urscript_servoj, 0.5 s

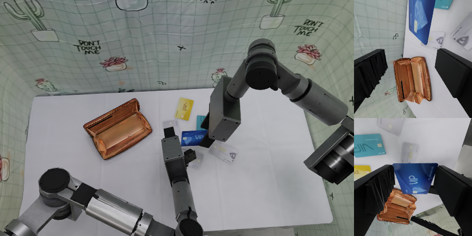R joints -24 83 -123 83 63 -103 -8, 415 -81 169, -23 29 -93, -95 16 28, 53. L joints 6 102 -5 -84 -20 113 -31, 402 18 151, 78 9 -62, -60 -16 -79, 67. Camera 190 14 832, 39 -2 -92, -5 -100 0
servoj([-0.4228, 1.4430, -2.1393, 1.4468, 1.1075, -1.7902, -0.1333]) # right
rq_move(66) # right
servoj([0.1026, 1.7829, -0.0872, -1.4726, -0.3537, 1.9653, -0.5383]) # left
rq_move(19) # left

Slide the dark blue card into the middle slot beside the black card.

rq_move(85) # right
servoj([0.1287, 1.8877, 0.2404, -1.4878, -0.0669, 1.9956, -0.7418]) # left
rq_move(21) # left
